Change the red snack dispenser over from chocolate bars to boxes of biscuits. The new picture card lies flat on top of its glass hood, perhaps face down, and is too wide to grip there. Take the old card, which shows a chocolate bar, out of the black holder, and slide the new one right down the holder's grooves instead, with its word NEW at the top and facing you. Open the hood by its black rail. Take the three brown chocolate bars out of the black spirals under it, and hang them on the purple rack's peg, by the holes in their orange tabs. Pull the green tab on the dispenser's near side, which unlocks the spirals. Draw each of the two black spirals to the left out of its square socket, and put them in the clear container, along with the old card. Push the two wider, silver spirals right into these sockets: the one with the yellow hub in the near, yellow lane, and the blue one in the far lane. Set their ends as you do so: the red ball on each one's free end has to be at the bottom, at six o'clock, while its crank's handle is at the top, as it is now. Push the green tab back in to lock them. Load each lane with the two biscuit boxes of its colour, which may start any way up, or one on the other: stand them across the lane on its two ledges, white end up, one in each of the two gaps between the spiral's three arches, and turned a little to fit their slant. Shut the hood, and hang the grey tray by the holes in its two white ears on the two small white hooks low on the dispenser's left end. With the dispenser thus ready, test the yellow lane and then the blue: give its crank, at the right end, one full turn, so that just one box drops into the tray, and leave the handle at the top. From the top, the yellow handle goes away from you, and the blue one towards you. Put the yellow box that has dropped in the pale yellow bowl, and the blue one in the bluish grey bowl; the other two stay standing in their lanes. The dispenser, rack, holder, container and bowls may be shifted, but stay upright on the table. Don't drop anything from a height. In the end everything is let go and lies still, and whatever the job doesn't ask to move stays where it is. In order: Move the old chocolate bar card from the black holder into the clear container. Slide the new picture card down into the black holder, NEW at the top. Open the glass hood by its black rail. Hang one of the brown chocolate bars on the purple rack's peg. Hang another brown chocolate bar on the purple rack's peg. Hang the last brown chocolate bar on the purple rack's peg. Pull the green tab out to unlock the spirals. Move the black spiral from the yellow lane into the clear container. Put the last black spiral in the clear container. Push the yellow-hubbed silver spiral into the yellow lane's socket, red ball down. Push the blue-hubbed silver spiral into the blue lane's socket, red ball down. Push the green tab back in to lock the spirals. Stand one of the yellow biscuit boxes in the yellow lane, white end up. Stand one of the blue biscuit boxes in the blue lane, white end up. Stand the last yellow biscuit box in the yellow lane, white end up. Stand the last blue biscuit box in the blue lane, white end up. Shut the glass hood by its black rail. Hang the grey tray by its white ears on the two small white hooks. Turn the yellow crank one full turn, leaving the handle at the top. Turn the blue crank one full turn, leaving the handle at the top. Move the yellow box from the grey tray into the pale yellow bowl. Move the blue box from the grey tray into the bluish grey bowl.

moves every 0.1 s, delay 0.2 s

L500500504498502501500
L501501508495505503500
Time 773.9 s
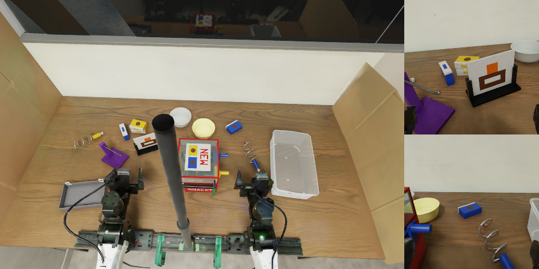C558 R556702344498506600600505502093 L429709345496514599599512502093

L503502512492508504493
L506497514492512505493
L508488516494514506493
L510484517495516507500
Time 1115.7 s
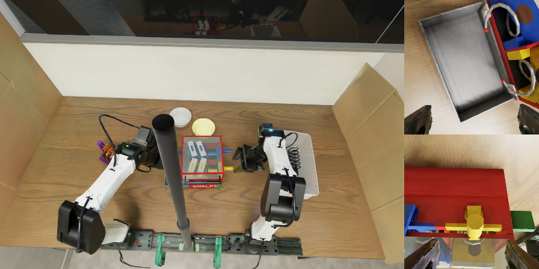C558 R537717349443582498502499400054 L466712352535589529591475468069

R491512498
R492512498
R492511498
R495507499
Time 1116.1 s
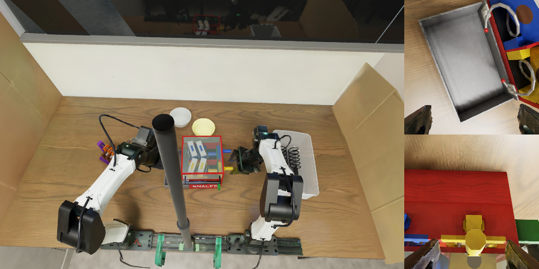C558 R534722349444583498502499400054 L466712352535589529591475469069

R498503499
hold
hold
R500500500500500501460
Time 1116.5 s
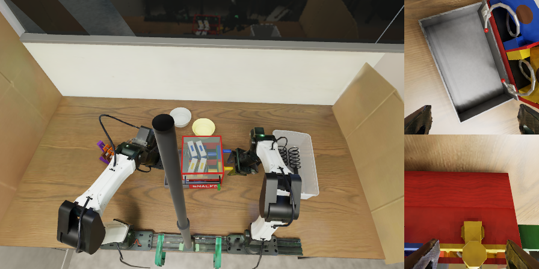C558 R533723349443582498501499400054 L466712352535589529591475469069

R500500500500500501460
R500500500500500501467
R500500500500500500484
R501500500500500500484
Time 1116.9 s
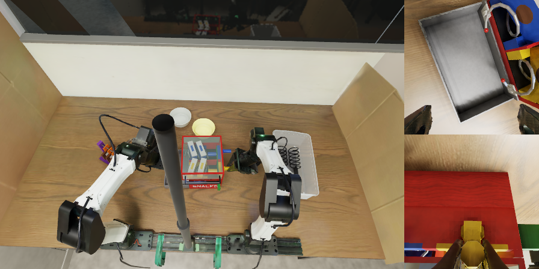C558 R533723349443582498501498400016 L466712352535589529591475469069

R501500500500500500484
R500501505
R500502509
R500504513
R499507516
R499510515
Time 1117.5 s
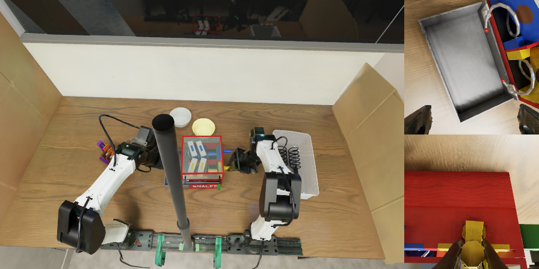C558 R533723350443582498501498400016 L466712352535589529592475469069

R500511511
R500512508
R500512506
R500513504
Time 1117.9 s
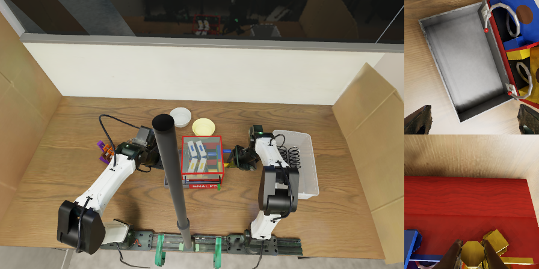C558 R533727355443582499501500400016 L466712352535589529592475469069

R500514501
R500515497
R500515495
R501514493
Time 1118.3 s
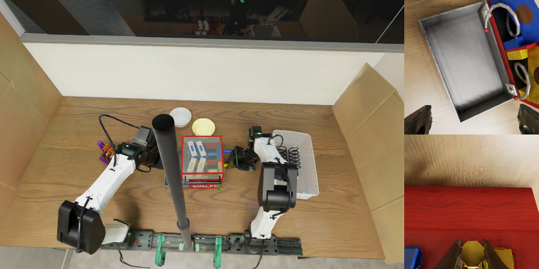C558 R533731355443582499501499400016 L466712352535589529592475469069

R501513490
R501511488
R501508487
R501503489
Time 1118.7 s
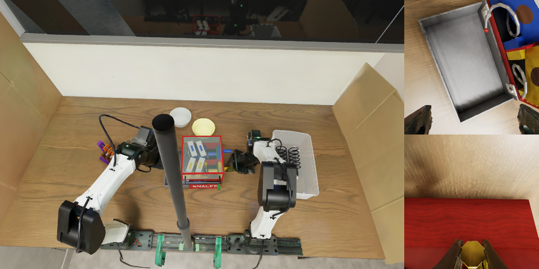C558 R533736352443582497501497400016 L466712352535589529592475469069

R501502487
R501500484
R501497484
R501494484
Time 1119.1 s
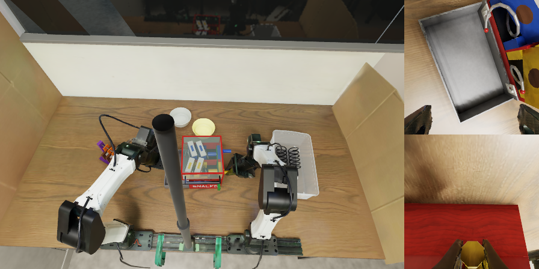C558 R533737349443582499501499400016 L466712352535589529592475469069

R501491485
R501487486
R501484487
R501481490
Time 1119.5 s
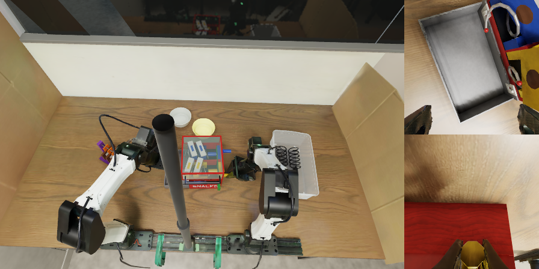C558 R533736345443582498501498400016 L466712352535589529592475469069

R501480493
R501479497
R500478499
R500477502
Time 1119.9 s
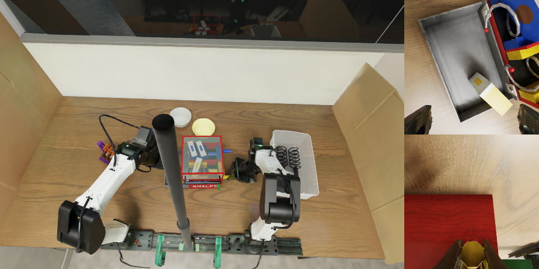C558 R533732342443582497501497400016 L466712352535589529592475469069

R500476504503499500490
R500476506504499500490
R500477507504500500490
R500477509505500500490
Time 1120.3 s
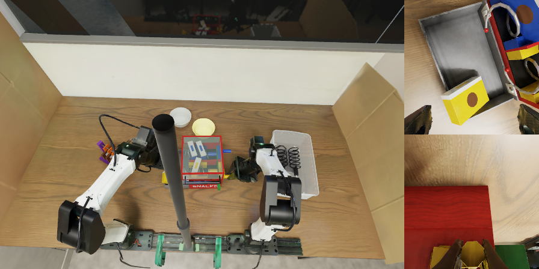C558 R533728342443582495501495400016 L466712352535589529592475469069

R500477511505500500490
R500478513505499500490
R500479515505499500490
R500484515504500500514
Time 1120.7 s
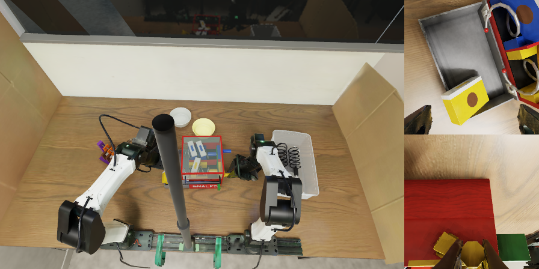C558 R533725343443582496501495400016 L466712352535589529592475469069

R500488515503500500505
R500491516503500500500
R500496515
R500496514503499500500
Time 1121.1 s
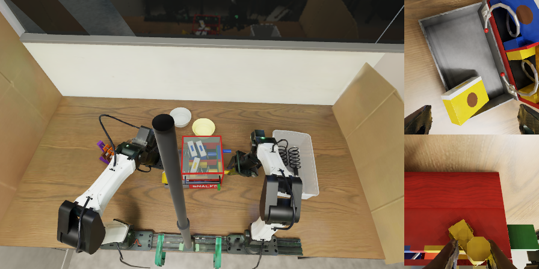C558 R533723346442582496501495400021 L466712353535589529592475469069

R500495513504499499500
R500493512505499499500
R501493511505500499500
R501493511505500499500
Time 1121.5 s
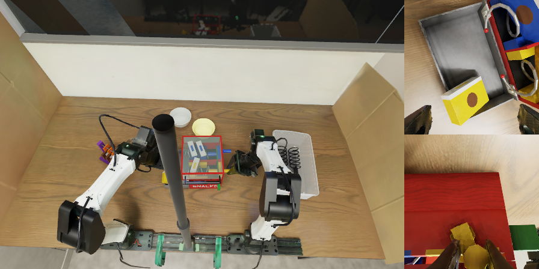C558 R533724346442581495501494400021 L466712353535589529592475469069

R501493511505499499500
R501494509504499499500
R501496506503500499500
R501499502
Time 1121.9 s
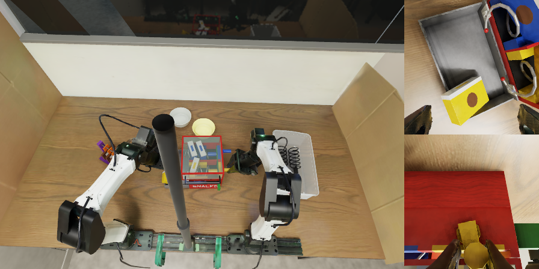C558 R533723348442581497501497400021 L466712353535589529592475469069

hold
hold
hold
R501500500500500499529
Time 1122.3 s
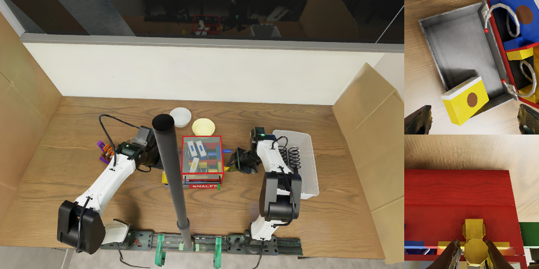C558 R533723349442582498501498400021 L466712353535589529592475469069

R501500500500500499529
R500500499500500499514
R499500498
R499500498
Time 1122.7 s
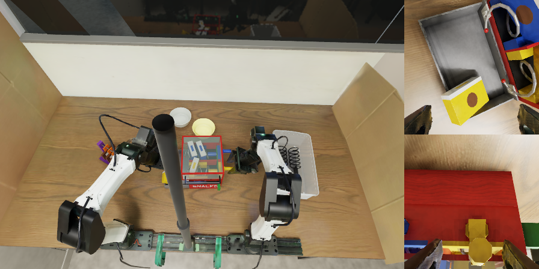C558 R533723350443582499501499400049 L466712353535589529592475469069

R499500498
R505492498
R510485498
R517476501
